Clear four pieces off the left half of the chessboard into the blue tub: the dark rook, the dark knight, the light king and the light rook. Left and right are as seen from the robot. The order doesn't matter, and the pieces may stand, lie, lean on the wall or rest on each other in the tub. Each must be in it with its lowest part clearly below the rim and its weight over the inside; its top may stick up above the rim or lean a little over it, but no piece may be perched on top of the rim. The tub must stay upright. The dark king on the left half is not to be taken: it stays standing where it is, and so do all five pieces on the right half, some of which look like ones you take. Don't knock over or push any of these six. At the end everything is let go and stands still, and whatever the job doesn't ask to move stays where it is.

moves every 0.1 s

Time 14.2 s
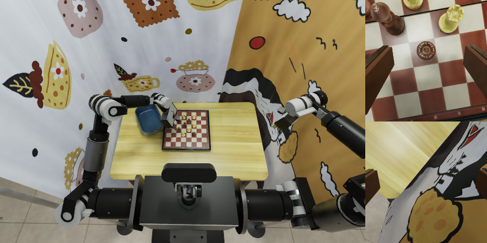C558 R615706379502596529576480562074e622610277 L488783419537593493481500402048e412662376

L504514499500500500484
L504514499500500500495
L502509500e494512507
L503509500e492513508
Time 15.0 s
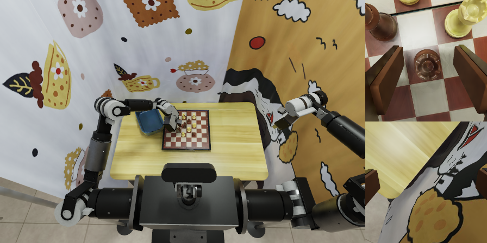C558 R615706379502596529576480562074e622610277 L490793419537593493481500402038e413670380

L501504500500500500462e495507504
L500501500500500500462e494505503
L500500499499500500484
L500500500500500500486
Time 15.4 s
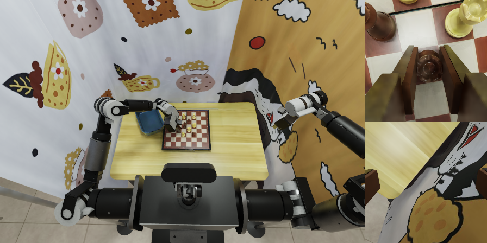C558 R615706379502596529576480562074e622610277 L491794419537593493481500402016e412672381

L500500500500500500486
L500500500500500500486
L500494500
L498488500
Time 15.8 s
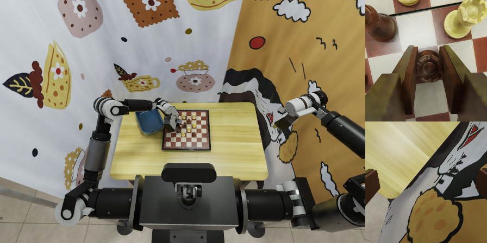C558 R615706379502596529576480562074e622610277 L490792419537593493481500402016e411671381

L498486501
L499486501
L499486501e490497501
L498486501e488498501
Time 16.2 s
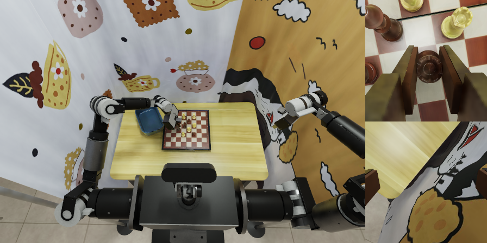C558 R615706379502596529576480562074e622610277 L490786419537593493481500402016e408668380

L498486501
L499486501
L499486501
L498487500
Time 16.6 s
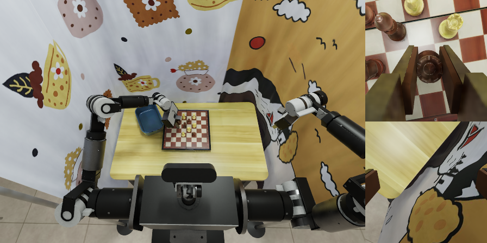C558 R615706379502596529576480562074e622610277 L489781419537593493481500402016e406666379

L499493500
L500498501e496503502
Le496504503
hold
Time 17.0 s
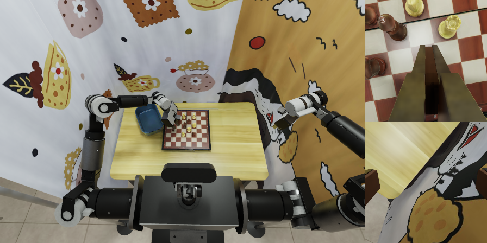C558 R615706379502596529576480562074e622610277 L489779419537593493481500402000e405665379

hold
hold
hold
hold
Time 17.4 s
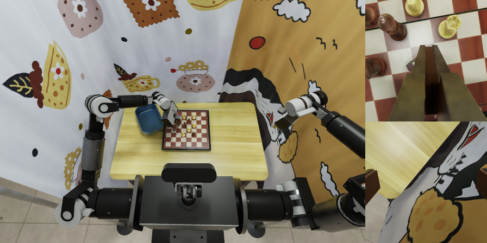C558 R615706379502596529576480562074e622610277 L489779419537593493481500402000e405665379

hold
hold
L500500500500499501500e501500500
L498502501499496502500e503498499
L496504501499492503500e504496498
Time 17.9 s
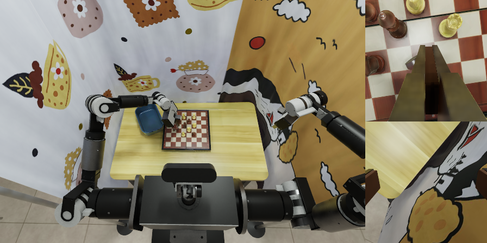C558 R615706379502596529576480562074e622610277 L488780419536593494486499401000e406665379

L495506502500488504500e505494496
L494507503500485504500e506493495
L492506503500483504500e507492495
L492506502500483504500e508491494
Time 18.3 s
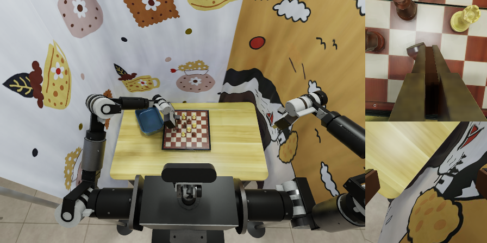C558 R615706379502596529576480562074e622610277 L486783421531595502510499400000e408662377

L492506502500483503500e508492494
L492505502500484503500e508492494
L493504502500485502500e507493495
L495504502501487501500e506494496
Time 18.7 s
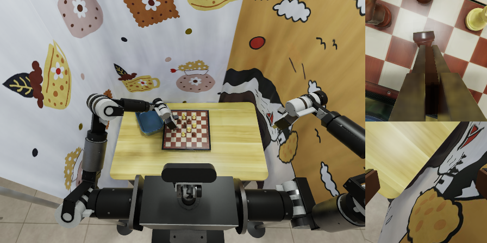C558 R615706379502596529576480562074e622610277 L483785422527596509534499406000e411659375

L496503501501491501500e504496497
L497501500500495501500e503497498
Le501499499
hold
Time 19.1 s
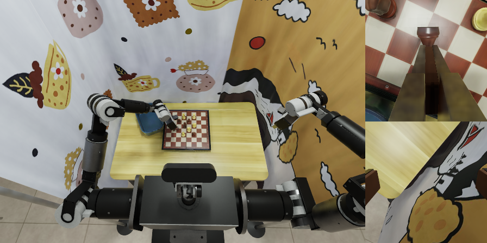C558 R615706379502596529576480562074e622610277 L482785422525596511540500408000e412658374

hold
hold
hold
L501506500500500500540
L502512501500500500540
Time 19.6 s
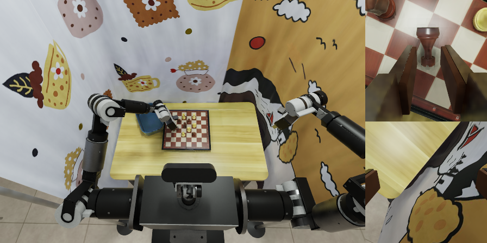C558 R615706379502596529576480562074e622610277 L482787422525596511540500408029e412659375

L502514501500500500526
L502514500500500500505
L501510500e494511507
L501510500e491513509
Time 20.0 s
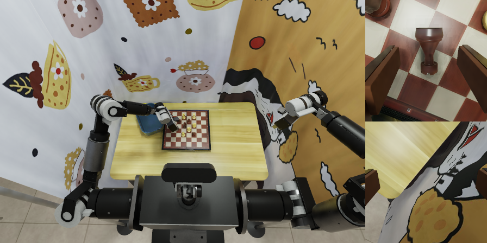C558 R615706379502596529576480562074e622610277 L483792422525596511540500408044e413663377

L502512501
L502514501
L502514501
L501508500500500500460
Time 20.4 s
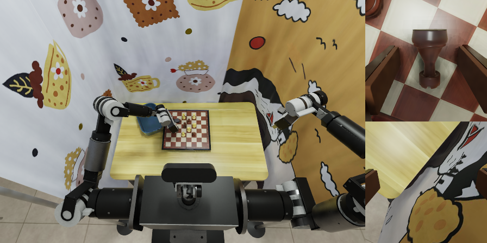C558 R615706379502596529576480562074e622610277 L484797423525596511540500408033e413668379

L500502500500500500460e495504503
L500500500500500500478e494503503
L501500499500500500481
L500500500500500500481
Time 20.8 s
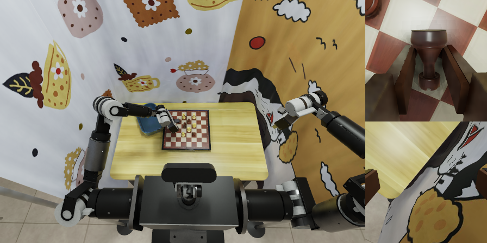C558 R615706379502596529576480562074e622610277 L484798423525596511540500408020e412668379

L500500500500500500481
L499494500
L499488499
L499486500
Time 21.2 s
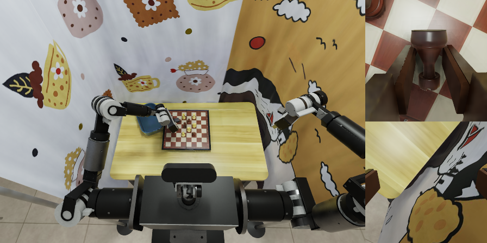C558 R615706379502596529576480562074e622610277 L483795423525596511540500408020e411667379

L499486500e487497501
L499487500e486498502
L500487499
L499486499
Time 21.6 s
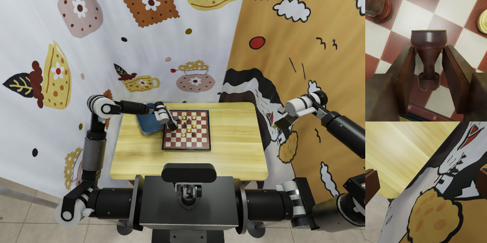C558 R615706379502596529576480562074e622610277 L483789422525596511540500408021e407665379

L499485500
L499485500
L499487500e489498500
L500493500e491501502
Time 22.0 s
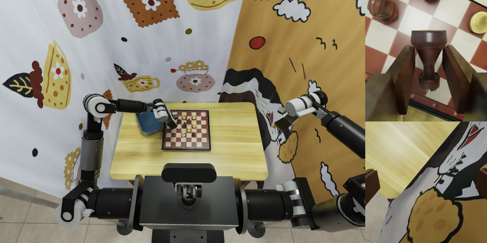C558 R615706379502596529576480562074e622610277 L482783422525596511540500408021e404663378

hold
hold
hold
L496501500e500498499
L486505501498497501490e501495497
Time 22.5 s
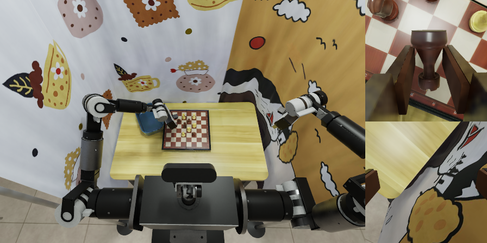C558 R615706379502596529576480562074e622610277 L482783422525596511540500408021e403662378

L472508503497493503490e503491494
L461509505496490503490e505486491
L454507508496487503490e506483489
L448503511498485503490e507481487
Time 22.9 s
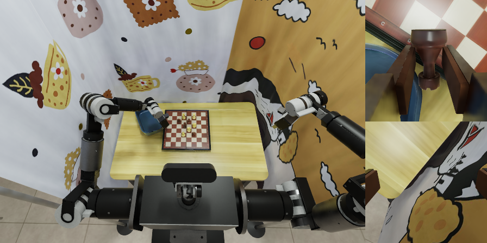C558 R615706379502596529576480562074e622610277 L463787425519598509556496417020e406656374

L446498514499484502490e508481485
L446493516501483502490e508482485
L450490517502483501490e507483486
L457488516503485500490e507486488
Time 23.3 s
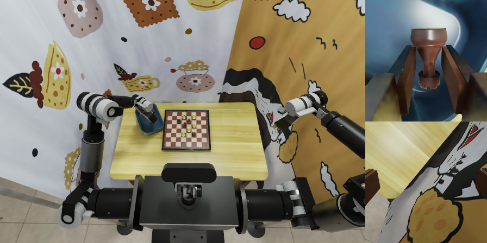C558 R615706379502596529576480562074e622610277 L443785431515598513573498432019e408649368

L467489513503488500490e505489490
L480493507502494500490e503494494
L493497503e501497498
hold
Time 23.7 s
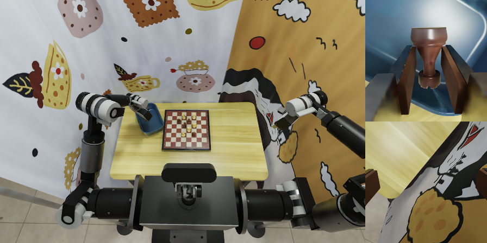C558 R615706379502596529576480562074e622610277 L434782435514597518580500440019e410646366

hold
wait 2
L500506500
L500512500
L500514500
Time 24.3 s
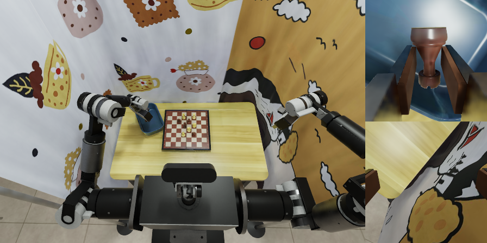C558 R615706379502596529576480562074e622610277 L434784435514597518580500440019e410648367

L500514499
L499514499
L499514500
L500514500e494509508
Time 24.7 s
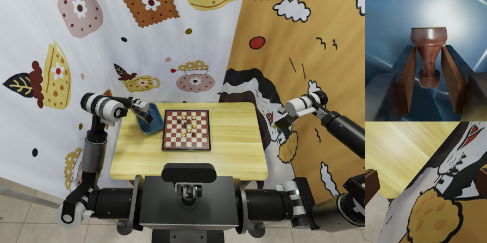C558 R615706379502596529576480562074e622610277 L434791435514597518580500440019e411652370

L500514499e493509508
L500514499
L500514499
L500514500
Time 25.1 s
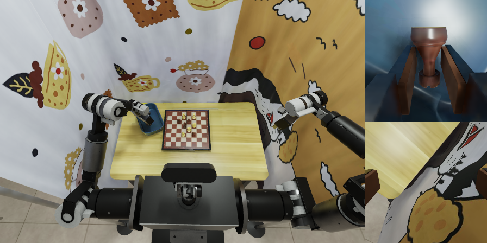C558 R615706379502596529576480562074e622610277 L434797435514597518580500440018e410656372

L500515500
L500515499
L499513499
L499507500500500501514e495505504
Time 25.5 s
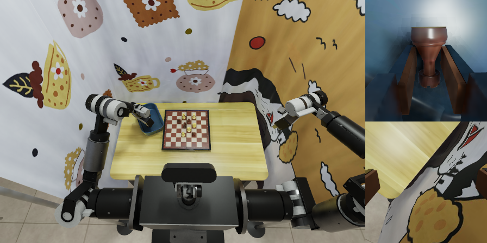C558 R615706379502596529576480562074e622610277 L434802435514597518580500440021e411659374

L500502500500500501512e494502502
L501500499500500500505
L500500500
hold
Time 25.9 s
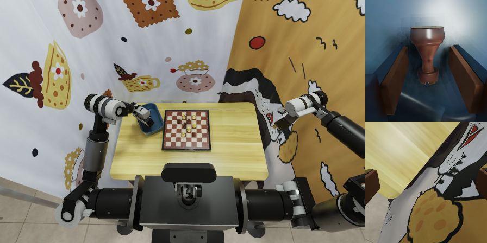C558 R615706379502596529576480562074e622610277 L434802435513597518580500440031e409659375

hold
L500494499500500500507
L500488500500500500507
L500486501
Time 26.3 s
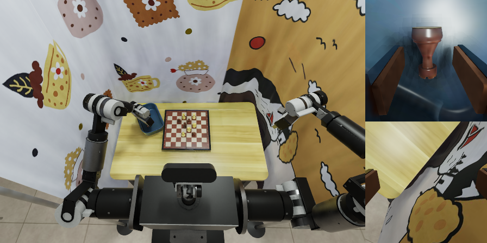C558 R615706379502596529576480562074e622610277 L434799435513597518580500440037e409657374

L500486500
L500486500
L500486501
L500491501e490495498
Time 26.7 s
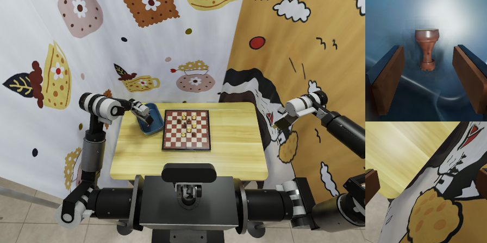C558 R615706379502596529576480562074e622610277 L434794435513597518580500440037e407654372

L500491500e489495498
L500488500
L500486501
L501485500
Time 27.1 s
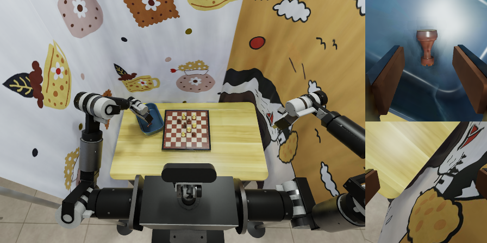C558 R615706379502596529576480562074e622610277 L434789435513597518580500440037e404651370

L501485500
L500486501
L500491501
L500497501e493499500
